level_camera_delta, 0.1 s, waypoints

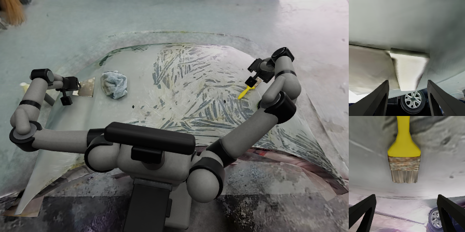R 468 758 608, 22 93 28, -72 -4 70, 75. L -524 834 572, 4 90 42, -99 8 -8, 47. Base. Camera 1797, 2 90 43, 100 -3 0

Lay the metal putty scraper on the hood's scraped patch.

R504471496499500500499 L497503500500500500501 B500500500
